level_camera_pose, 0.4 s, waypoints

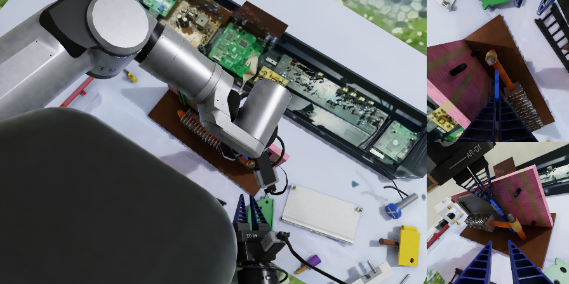R 81 871 22, -7 20 98, 88 47 -3, 25. L 71 855 143, 1 100 -4, -92 0 -38, 6. Camera 989, 0 98 18, 100 0 0
R520718255493520598588547497025 L518714286501600496408500462006

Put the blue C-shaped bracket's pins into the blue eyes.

R520718255493520598588547497026 L517714286501600496405500469000
